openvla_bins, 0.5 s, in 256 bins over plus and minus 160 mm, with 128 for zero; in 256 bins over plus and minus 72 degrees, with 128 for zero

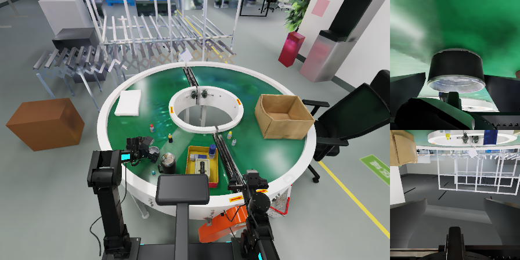R 220 189 760, -2 -68 74, -100 -1 -4, 83. L -260 139 1021, 33 6 94, -88 -35 33, 82. Camera 870, 3 -69 -72

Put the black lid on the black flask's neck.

128 128 128 128 128 128 255 130 129 132 128 129 129 194
